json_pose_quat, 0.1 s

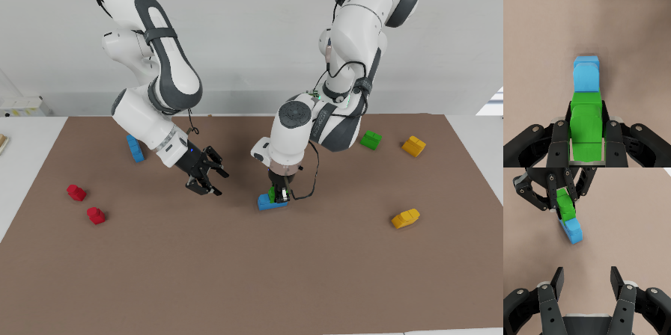R 568 -88 127, 21 65 -73, 95 -31 0, 62. L 570 79 61, -1 -1 -100, -99 -15 1, 31. Camera 989 -29 791, -59 4 -81, 3 100 2
{"right": {"position": [0.568, -0.088, 0.127], "rotation": [0.218, -0.752, -0.547, -0.297], "gripper": 0.062}, "left": {"position": [0.570, 0.079, 0.061], "rotation": [0.007, 0.757, -0.653, 0.002], "gripper": 0.031}}

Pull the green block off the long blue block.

{"right": {"rotation": [0.217, -0.752, -0.547, -0.297]}, "left": {"position": [0.565, 0.083, 0.062], "rotation": [0.002, 0.759, -0.651, 0.000], "gripper": 0.000}}
